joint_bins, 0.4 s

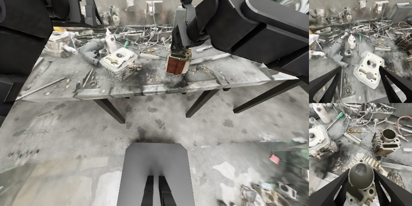R joints -81 32 77 -116 -70 -55 70, 594 -67 142, 58 28 -77, 44 -90 0, 56. L joints 61 -48 -41 120 47 46 -89, 593 259 210, 76 -7 -64, -9 -100 1, 92. Torso joints 100. Base. Camera 215 24 333, 50 1 -87, 2 -100 1

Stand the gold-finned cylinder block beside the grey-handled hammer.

131 155 120 123 121 145 125 39 133 123 114 114 151 120 156 215 128 128 128 129
